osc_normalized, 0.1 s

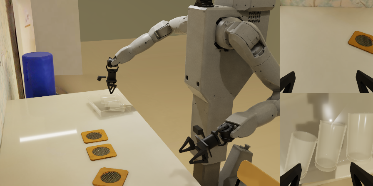R 411 -684 135, 10 -2 -100, -21 -98 0, 70. L 366 385 187, 93 -1 -38, -1 -100 0, 89. Base. Head -12 57. Camera 969 1436 912, -33 -88 -34, -94 35 0

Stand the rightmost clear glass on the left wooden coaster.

[0.003, -0.012, -0.006, 0.005, 0.010, 0.010, -0.57, 0.000, 0.000, 0.000, 0.000, 0.000, 0.000, -0.98, 0.000, 0.000, 0.000, 0.000, 0.000]
